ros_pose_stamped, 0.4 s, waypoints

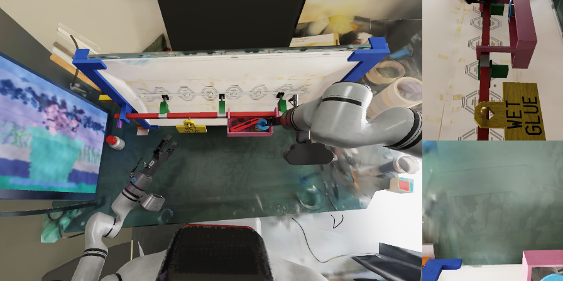R 407 -180 211, 39 0 -92, 0 100 0, 6. L 354 178 175, 85 -53 0, 0 0 -100, 65. Camera 146 -4 750, 35 6 -94, 2 -100 -6
right_pose: {position: {x: 0.4072, y: -0.1797, z: 0.2109}, orientation: {x: 0.000, y: 0.980, z: 0.000, w: 0.197}}
right_gripper: {position: 0.0059}
left_pose: {position: {x: 0.3541, y: 0.1776, z: 0.1749}, orientation: {x: -0.344, y: 0.617, z: -0.620, w: 0.343}}
left_gripper: {position: 0.0651}

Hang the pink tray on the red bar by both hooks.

right_pose: {position: {x: 0.4069, y: -0.1783, z: 0.2108}, orientation: {x: 0.000, y: 0.980, z: 0.001, w: 0.199}}
right_gripper: {position: 0.0201}
left_pose: {position: {x: 0.3540, y: 0.1779, z: 0.1751}, orientation: {x: -0.344, y: 0.617, z: -0.619, w: 0.342}}
left_gripper: {position: 0.0656}
